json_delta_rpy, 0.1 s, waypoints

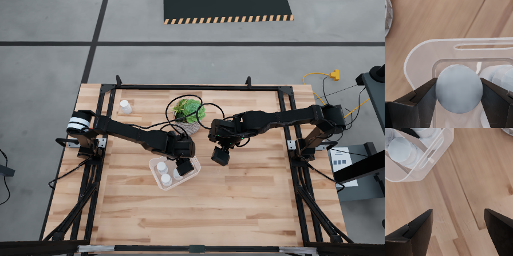R -9 -85 138, -2 36 -93, 92 -36 -16, 47. L -17 58 72, 18 -33 -93, -88 -47 -1, 37. Camera -339 25 1046, 42 -1 -91, 1 -100 1

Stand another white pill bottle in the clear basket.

{"right": {"position": {"x": 0.1, "y": 0.1, "z": 0.2}, "rotation": {"roll": 0.1, "pitch": 0.1, "yaw": 0.7}, "grip": 0.58}, "left": {"position": {"x": 0.1, "y": 0.0, "z": -4.8}, "rotation": {"roll": -0.1, "pitch": 0.0, "yaw": 0.2}, "grip": 0.33}}
